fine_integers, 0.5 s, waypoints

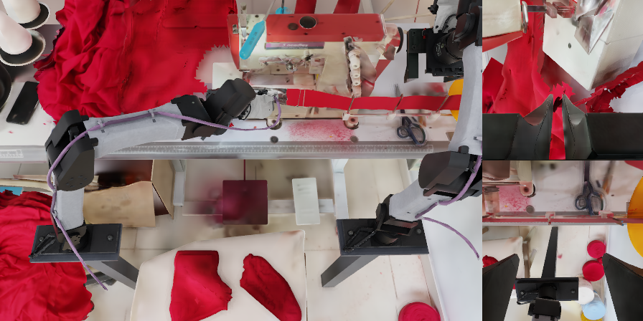R 280 -452 299, 47 -2 -88, -1 -100 2, 87. L 333 15 178, 82 -22 -53, -57 -13 -81, 9. Camera -265 -28 1018, 43 0 -90, -2 -100 -1
28034,-45168,29920,30305,-100,7500,8695,33346,1547,17847,-17101,16837,-11498,918

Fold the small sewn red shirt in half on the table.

28041,-45175,29942,30298,-101,7516,8700,29255,2369,12924,-17115,17337,-10917,0
